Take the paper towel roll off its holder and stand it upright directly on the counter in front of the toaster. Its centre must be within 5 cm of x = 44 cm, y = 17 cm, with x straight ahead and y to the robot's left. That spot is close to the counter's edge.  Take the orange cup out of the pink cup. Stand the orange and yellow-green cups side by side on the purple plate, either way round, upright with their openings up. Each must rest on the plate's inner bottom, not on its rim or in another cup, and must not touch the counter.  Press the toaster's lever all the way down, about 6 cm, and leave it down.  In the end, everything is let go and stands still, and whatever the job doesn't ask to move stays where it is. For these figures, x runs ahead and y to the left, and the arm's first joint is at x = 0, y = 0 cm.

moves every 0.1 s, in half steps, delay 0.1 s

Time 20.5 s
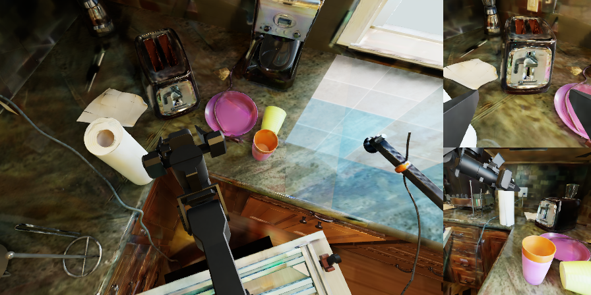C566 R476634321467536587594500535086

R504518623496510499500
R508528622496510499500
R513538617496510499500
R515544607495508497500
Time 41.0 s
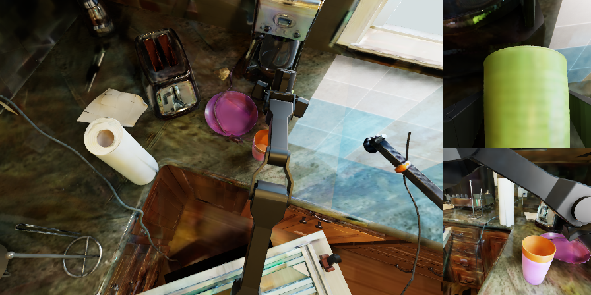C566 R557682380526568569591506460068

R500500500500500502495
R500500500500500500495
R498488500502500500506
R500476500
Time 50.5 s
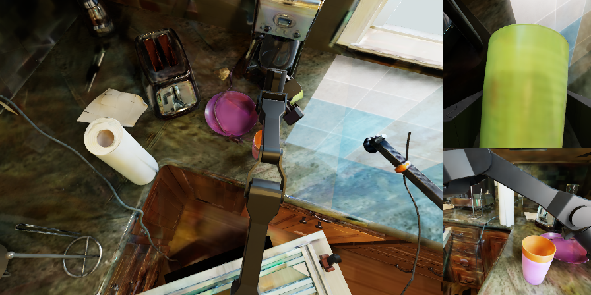C566 R563684380550562561561524425069

R500500500500500500492
R500500500500500500494
R500500500500500500495
hold
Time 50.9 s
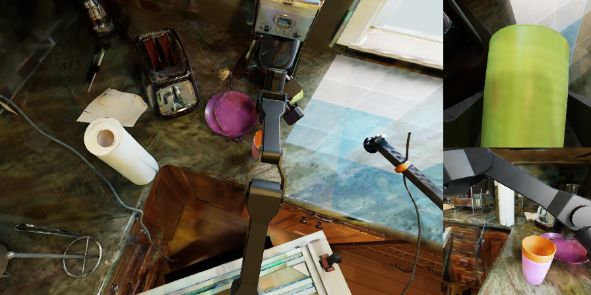C566 R563684380550562561562524425065

hold
R500500500500500500506
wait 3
R499500494
R498498488
R496496486
R496496488
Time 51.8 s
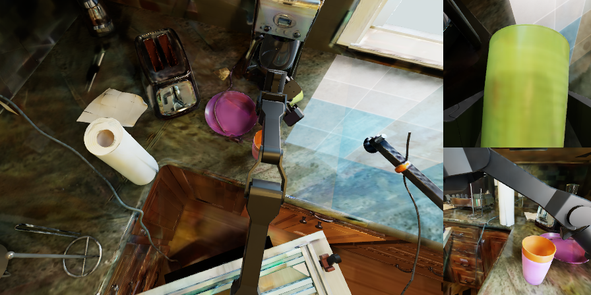C566 R563683378550562561562524425065

R497496492
R499496492
R499496492
R499494494
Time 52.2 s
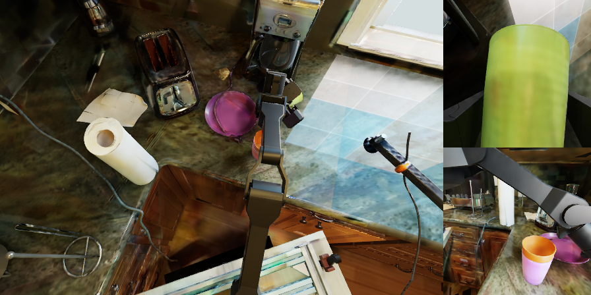C566 R562683376550562560562524425065

R499494494
R499496492
R499496492
R499496492
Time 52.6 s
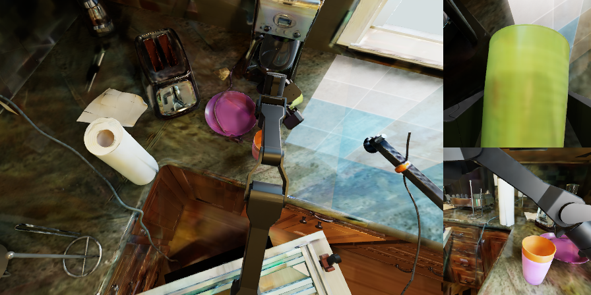C566 R562683375550562561562524425065

R497494492
R497494492
R497494494
R499496496
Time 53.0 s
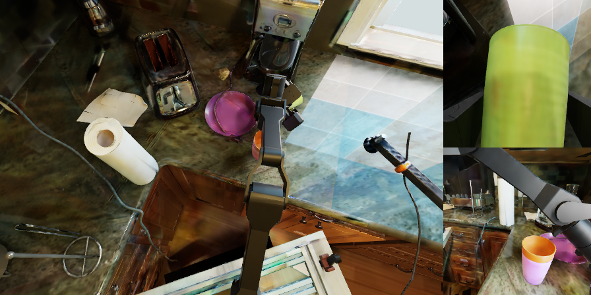C566 R561682373549562561562524425065

hold
hold
hold
hold
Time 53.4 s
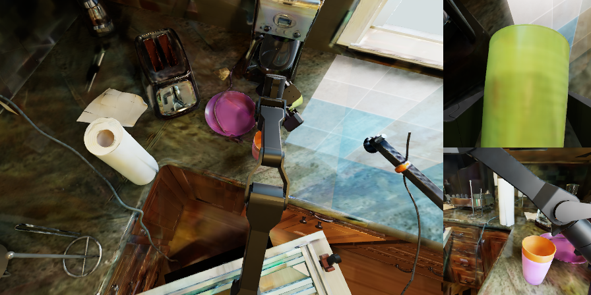C566 R561682373549562561562524425065

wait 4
R500486500
R500476500
R500470500
R500476500
R500476500
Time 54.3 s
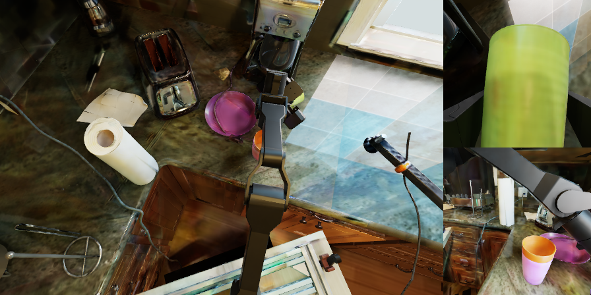C566 R561677373550562561562524425065

R500474500
R500470498
R500470498
R500470500
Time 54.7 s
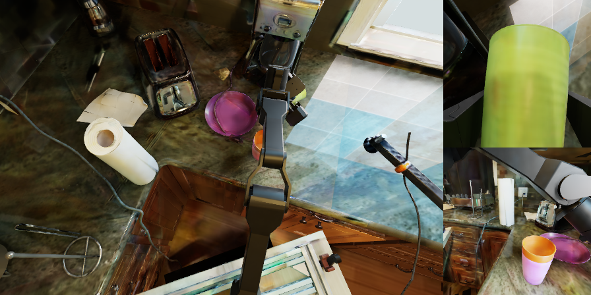C566 R561672373550562561562524425065

R500470500
R500472498
R500478498
R500490500
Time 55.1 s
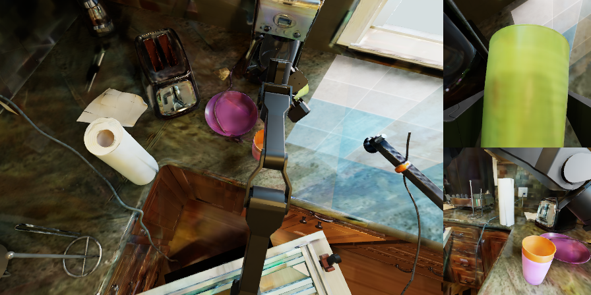C566 R561666373550562561562524425065

hold
hold
hold
hold
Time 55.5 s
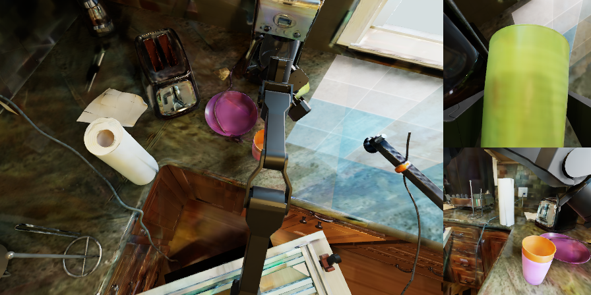C566 R561665373550562561562524425065

R496502499498498500500
R481498497498492498500
R459498494495484497500
R438496489493474493500
R420496481491466491500
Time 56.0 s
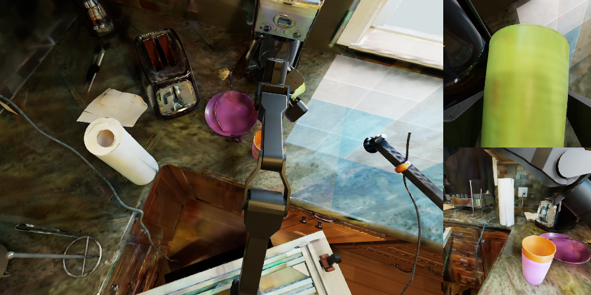C566 R556665372546563563567522429065

R409496473491462491500
R398500464488456490500
R392500453490452487500
R388504441490448487500
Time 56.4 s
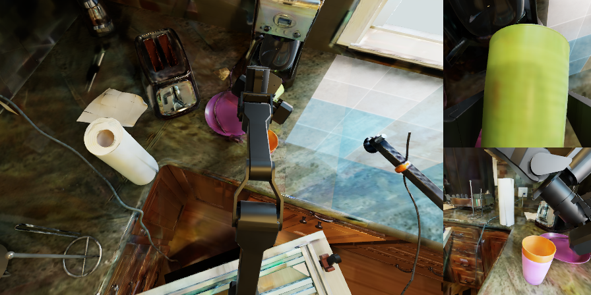C566 R537664366532565569585513449065

R387504431492448487500
R392508421494448487500
R399512414496448484500
R408514410498450486500
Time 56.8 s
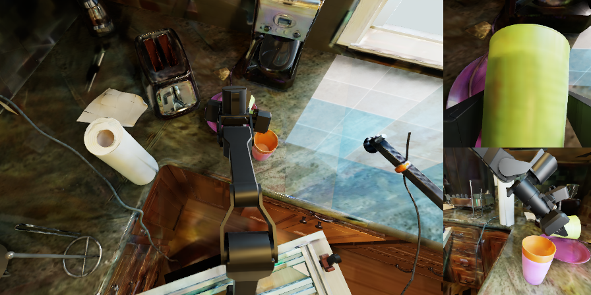C566 R515665352511566574598503483065

R416514411498452486500
R429518413498456488500
R442516423501462490500
R454514434501470492500
